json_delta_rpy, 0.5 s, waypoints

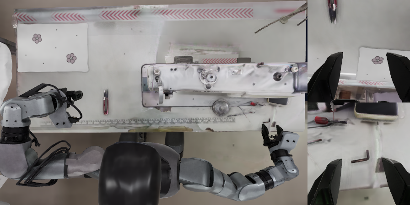R 96 -486 31, 76 -5 -65, -7 -100 -1, 49. L 198 261 149, 17 1 -99, -11 99 -1, 54. Camera 198 -35 768, -3 2 -100, 3 -100 -3

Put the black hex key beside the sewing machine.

{"right": {"position": {"x": 11.5, "y": 0.9, "z": -14.3}, "rotation": {"roll": -0.1, "pitch": 0.2, "yaw": -0.9}, "grip": 0.59}, "left": {"position": {"x": -0.2, "y": 0.2, "z": -0.1}, "grip": 0.67}}
